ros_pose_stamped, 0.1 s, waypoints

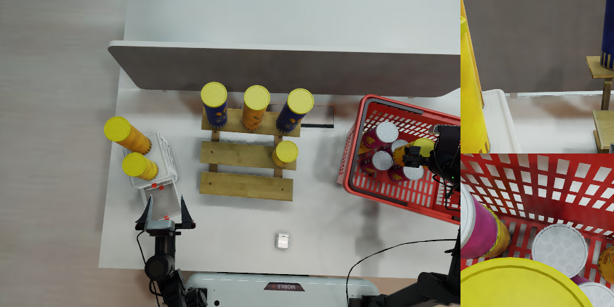R 498 -354 263, 54 -3 -84, -6 -100 0, 67. L 329 385 241, 100 6 -5, 6 -100 1, 87. Camera 315 193 1079, 19 1 -98, 4 -100 -1
right_pose: {position: {x: 0.4976, y: -0.3538, z: 0.2634}, orientation: {x: 0.960, y: -0.027, z: 0.280, w: 0.006}}
right_gripper: {position: 0.0671}
left_pose: {position: {x: 0.3290, y: 0.3854, z: 0.2410}, orientation: {x: -0.723, y: -0.025, z: -0.690, w: 0.021}}
left_gripper: {position: 0.0869}

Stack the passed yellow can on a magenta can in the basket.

right_pose: {position: {x: 0.5352, y: -0.3913, z: 0.2196}, orientation: {x: 0.951, y: -0.115, z: 0.285, w: 0.035}}
right_gripper: {position: 0.0257}
left_pose: {position: {x: 0.3495, y: 0.4435, z: 0.2438}, orientation: {x: -0.717, y: -0.108, z: -0.682, w: 0.099}}
left_gripper: {position: 0.0876}
